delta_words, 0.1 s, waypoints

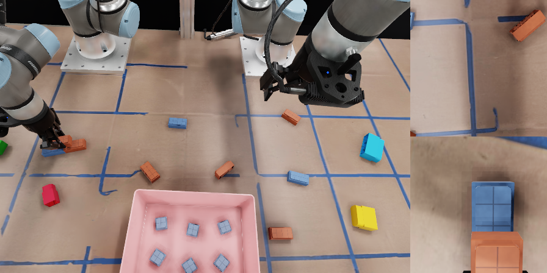R -411 666 346, 0 100 0, -26 0 97, 32. L 204 400 329, -6 99 15, -100 -6 2, 88. Camera 714, 5 87 49, 100 -6 0

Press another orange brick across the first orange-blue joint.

R down 6 tipaway 0 close 32 L right 0
